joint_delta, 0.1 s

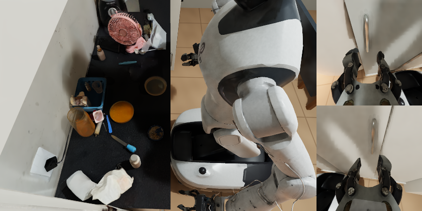R joints -132 -69 104 -65 -84 -23 -62, 126 -418 246, 98 14 -17, 14 -99 0, 49. L joints 123 -70 -94 -60 81 -18 62, 162 409 246, 98 -13 -16, -14 -99 1, 49. Camera 259 476 1216, 2 -49 -87, -100 -3 0

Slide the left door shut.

R500500500500500500500502 L510499503515505501523501
